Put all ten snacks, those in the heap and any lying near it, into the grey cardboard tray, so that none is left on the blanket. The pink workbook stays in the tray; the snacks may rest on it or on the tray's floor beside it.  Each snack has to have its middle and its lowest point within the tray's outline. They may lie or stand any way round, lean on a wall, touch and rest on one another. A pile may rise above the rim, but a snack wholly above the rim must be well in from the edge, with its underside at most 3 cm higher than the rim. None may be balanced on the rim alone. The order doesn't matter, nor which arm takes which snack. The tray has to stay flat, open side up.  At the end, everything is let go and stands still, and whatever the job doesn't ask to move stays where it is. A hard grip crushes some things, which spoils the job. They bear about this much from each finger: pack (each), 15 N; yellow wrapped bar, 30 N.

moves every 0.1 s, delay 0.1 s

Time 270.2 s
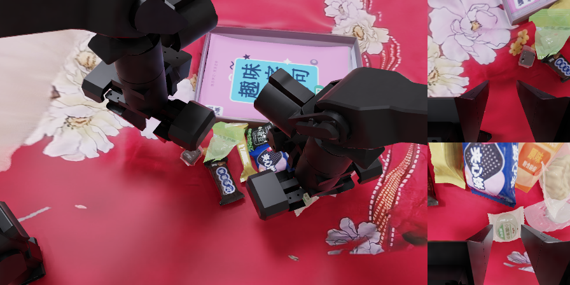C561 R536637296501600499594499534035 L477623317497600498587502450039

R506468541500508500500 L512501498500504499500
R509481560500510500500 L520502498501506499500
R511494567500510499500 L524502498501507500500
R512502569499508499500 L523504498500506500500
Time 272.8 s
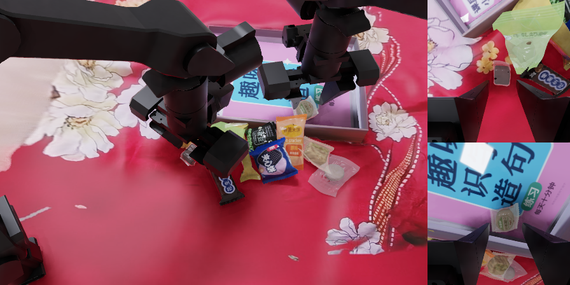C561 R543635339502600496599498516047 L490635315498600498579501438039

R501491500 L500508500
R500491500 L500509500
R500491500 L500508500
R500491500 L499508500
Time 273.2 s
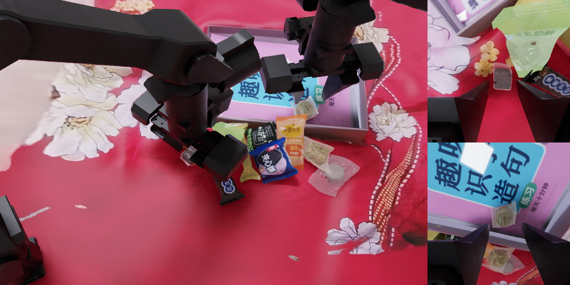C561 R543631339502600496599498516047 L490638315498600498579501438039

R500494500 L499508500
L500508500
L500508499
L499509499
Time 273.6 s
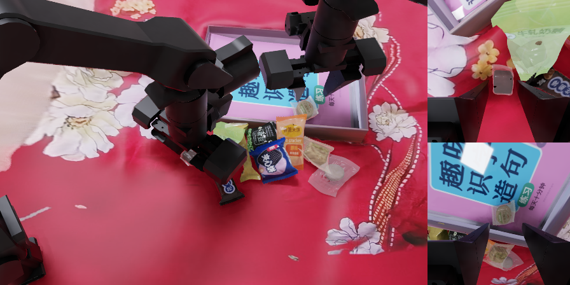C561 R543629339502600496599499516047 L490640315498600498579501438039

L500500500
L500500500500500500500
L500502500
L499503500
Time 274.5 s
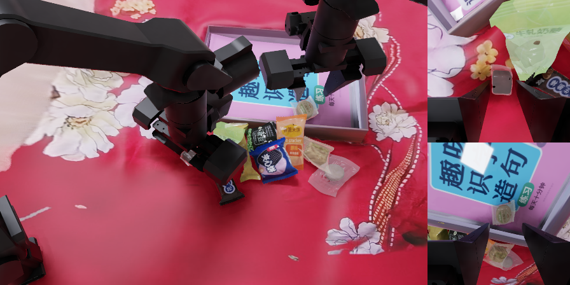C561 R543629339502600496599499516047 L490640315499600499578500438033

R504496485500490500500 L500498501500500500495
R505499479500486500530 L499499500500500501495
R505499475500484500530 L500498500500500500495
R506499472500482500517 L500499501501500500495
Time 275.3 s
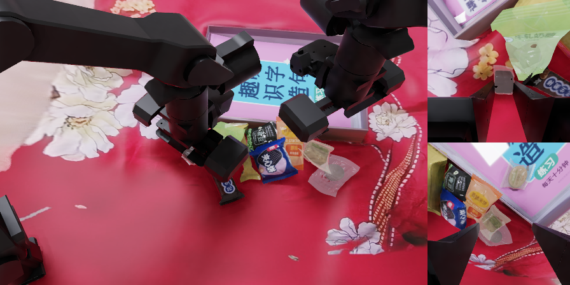C561 R547626320502600497583500555077 L491637315499600499578501438022

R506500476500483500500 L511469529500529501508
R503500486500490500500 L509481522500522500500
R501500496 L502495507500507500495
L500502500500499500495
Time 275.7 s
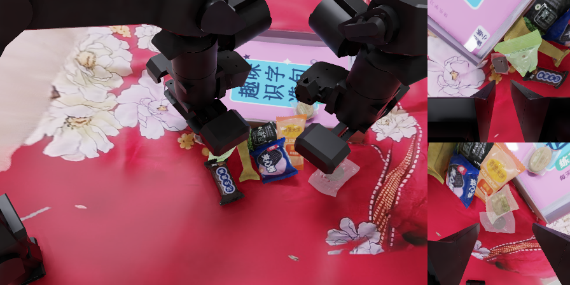C561 R549626313502600497572501570077 L493628323498600499559500420016

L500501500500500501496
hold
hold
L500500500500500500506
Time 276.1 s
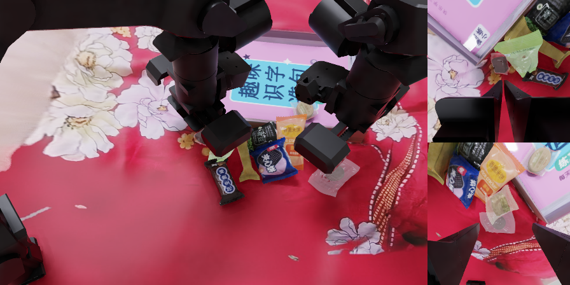C561 R549626313502600497572501570077 L493628322498600498560500420004

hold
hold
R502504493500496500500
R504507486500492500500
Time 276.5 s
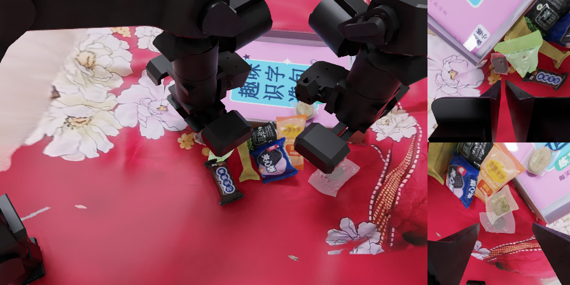C561 R549626312502600497572501570077 L493628322498600498560500420006

R505516484500491500500
R504524487500492500500
R502526493500495500500
R501523498
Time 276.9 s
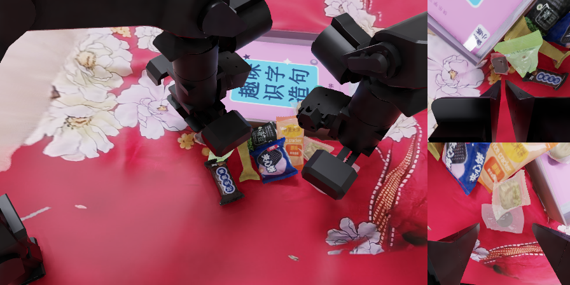C561 R551633307502600497564501577077 L493628322498600498560500420006

R500516500500500500495
R500510499500500500495
R500505500500500500495
R500504500500500500495
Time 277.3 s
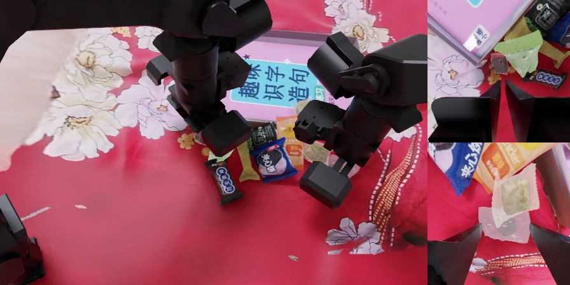C561 R551639307502600497563501578070 L493628322498600498560500420006

R500502500500500500495
R500501499500500500496
R500500499500500500495
hold
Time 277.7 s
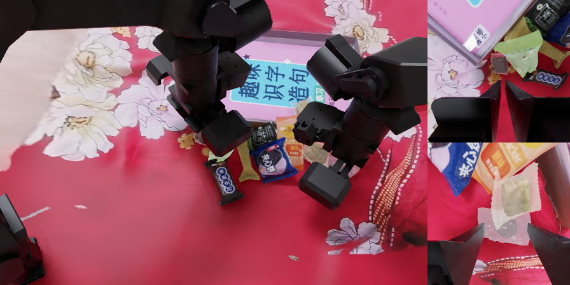C561 R551640307502600497563501578059 L493628322498600498560500420006

hold
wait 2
R500499500500500500495 L502496496500508500500
R500499500500500500495 L504493492500517500500
R507493494500499500495 L508493485500532500540
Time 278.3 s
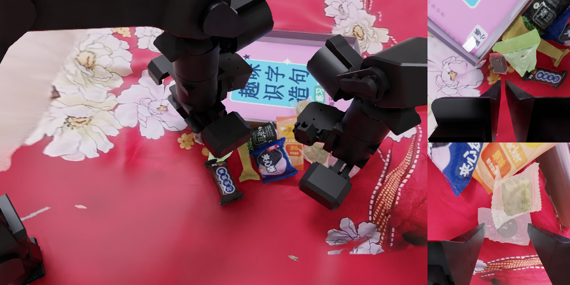C561 R551640307502600497563501578058 L494627322498600498555500416006

R513488486500497500508 L510495481500543500540
R511473499500495500500 L512497478500549500532
R506461514500495500500 L512498477500550500511
R499471542501492500500 L513499477500550500500
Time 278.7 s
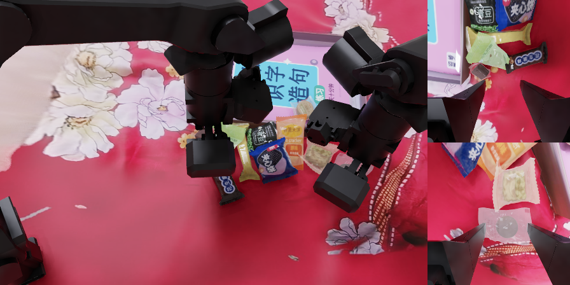C561 R554632306502600497559501580058 L498626314497600498499498400051

R496490560500489500500 L512500477500550500500
R490500569500485500500 L512500477500551500500
R484500568499483500500 L512501477500550500500
R470500560499478499500 L512503480500545500500
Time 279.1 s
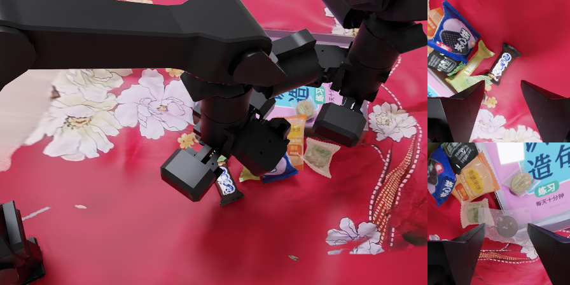C561 R552628329501600498546501589058 L503626305497600498434496425052

R460500554500474500500 L510505482500539500500
R461510538500477500500 L507510488500525500500
R469519526500483500500 L504514493500515500500
R484523512500492500500 L501510497500506500500
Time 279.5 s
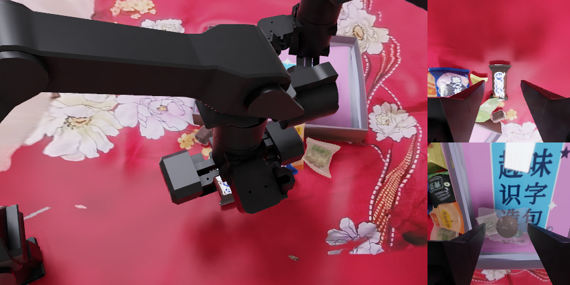C561 R538631348502600497516503599058 L506629298496600498407496463052

R495520504 L500503499
R500512500
R501504500
hold
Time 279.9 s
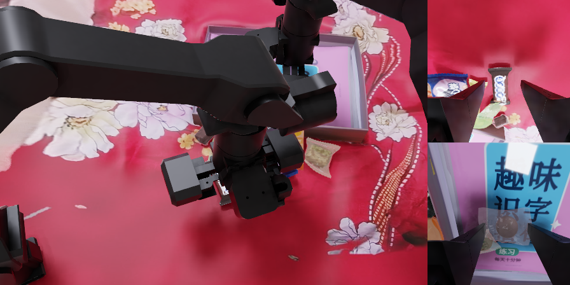C561 R535638350502600497511503599058 L506630298496600498406496466052

hold
hold
R500500500500500500514 L499507503500504500500
R500501500500500499513 L499513505501508500500
R500499500500500499507 L499518504501506500500
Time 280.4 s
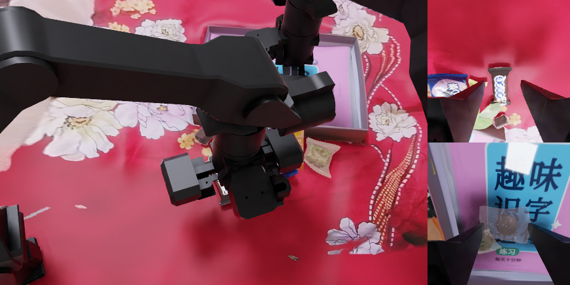C561 R535638350502600497511503599069 L506632298497600498405496469052

R499496500 L500520502
R500497500 L500515500500500500495
L500510500500500500495
L500505500500500500495
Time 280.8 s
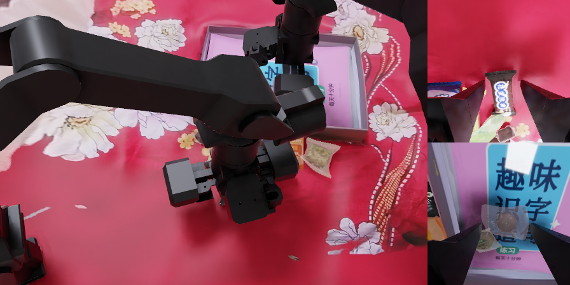C561 R535637350503600497511503599070 L505638299497600499404497473047

L500504500500500500495
R500496500 L500502500500500500495
R500490500 L500500500500500500495
R502483499 L500500500500501500495
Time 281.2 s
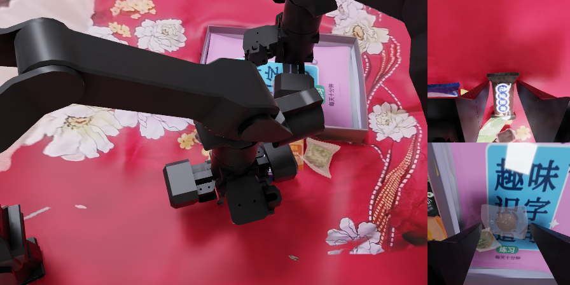C561 R535636350502600497511503599070 L506639299497600499404497473039

R503479497 L500501500500500500495
R511481489500502500500 L501490495500501500495
R518486482499503500500 L501479490500501500495
R523493476499504500500 L494469508501491497495
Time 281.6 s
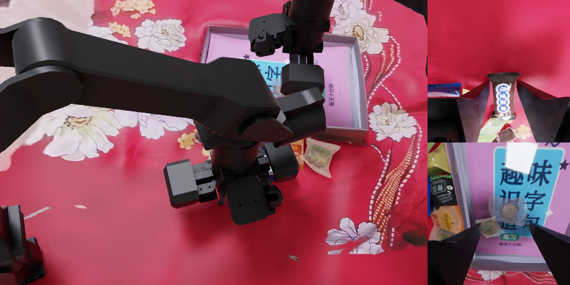C561 R538628347503600497512503599070 L506637298497600499404497473037

R524497473500504500500 L485466530501480495508
R520500469500503500500 L475478552502469494500
R516500467 L471491560503463493500
R507500465500499500500 L475500567503462493500
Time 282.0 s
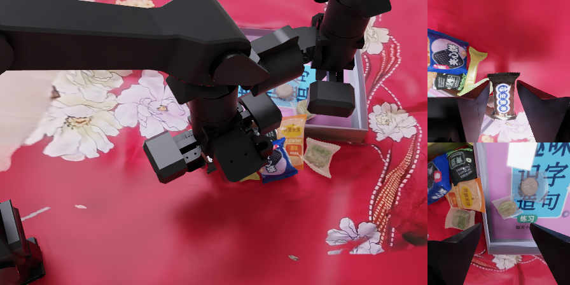C561 R546626336503600496517503599070 L499627311503600501416503445037

R499501463500497500500 L482499570503463493500
R487500466500493500500 L496499572504467493500
R479500471500491500500 L505500572504471492500
R474500477500490500500 L521500568504476492500
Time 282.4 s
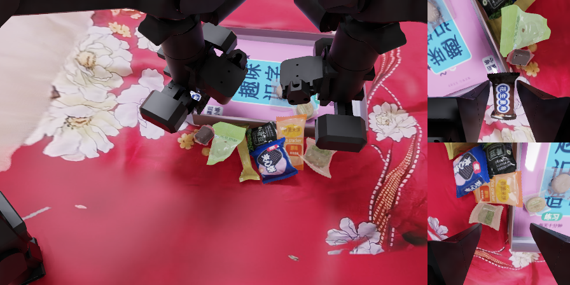C561 R544626322503600497510503599070 L494627339509599510453513412037

R474501481500490500500 L530499566504480492500
R476500485500491500500 L542499558503484492500
R478501488500492500500 L547500554503486492500
R482501491500494500500 L541510542502489493500
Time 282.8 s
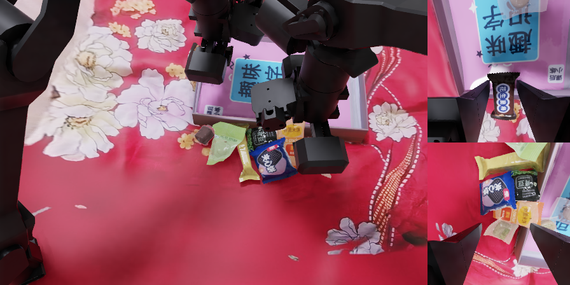C561 R534626315503600497497503600070 L507629365515597519481522404037

R485502492500495500500 L533520532502492494500
R490503495500496500500 L517524516501496497500
R494505497 L507522505
R497504499 L501512500
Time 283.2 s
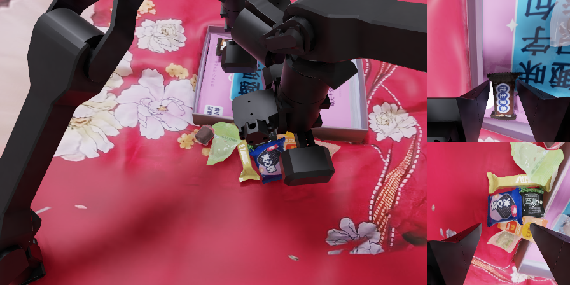C561 R529627312503600498491503600070 L517636375519596523492524403037

L500504500
hold
hold
R501505500 L500500500500500500514
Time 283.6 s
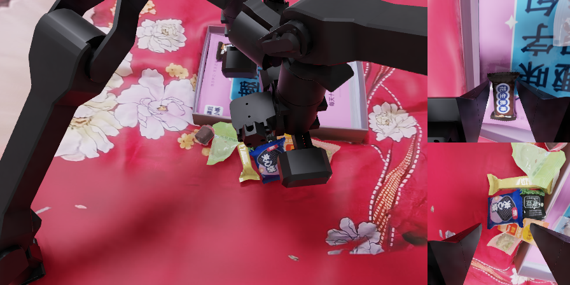C561 R528627312503600498490503599070 L517639375519596523492525403037

R501510499 L500501500500500500513
R500513499 L500499500500500500507
R500513500 L500496500
R500513500 L501490500
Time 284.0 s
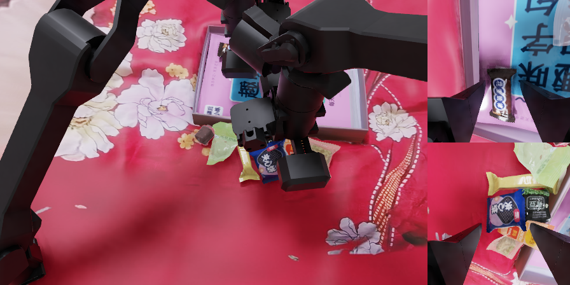C561 R529631312503600498490503599070 L517638375519596522492524403050

R500513500 L500486500
R500510499500500501495 L501481500501500499500
R501508499499500500495 L501479501
R501507499499500500495 L501486501
